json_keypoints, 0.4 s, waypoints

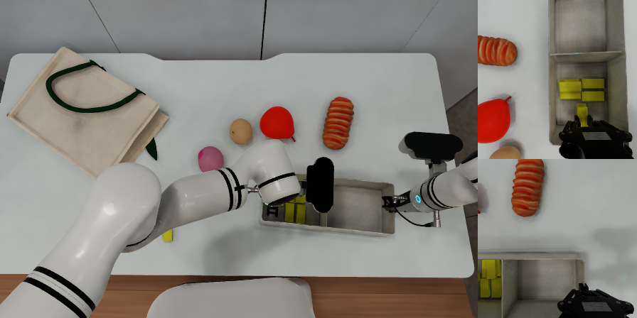R 267 -343 64, 0 0 -100, -12 -99 0, 2. L 299 -78 37, 9 -8 -99, -99 11 -10, 19. Camera 149 -6 841, 30 1 -96, -1 -100 -1
{"right": {"points": [267.6, -343.3, 184.2, 268.6, -332.6, 64.2, 266.0, -354.4, 64.2]}, "left": {"points": [287.9, -69.1, 155.7, 279.4, -76.2, 34.7, 318.1, -80.4, 38.5]}}

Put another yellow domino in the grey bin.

{"right": {"points": [267.6, -343.3, 184.2, 268.5, -333.7, 64.2, 266.1, -353.5, 64.3]}, "left": {"points": [285.7, -70.1, 150.8, 285.9, -78.0, 30.7, 305.7, -80.1, 32.5]}}
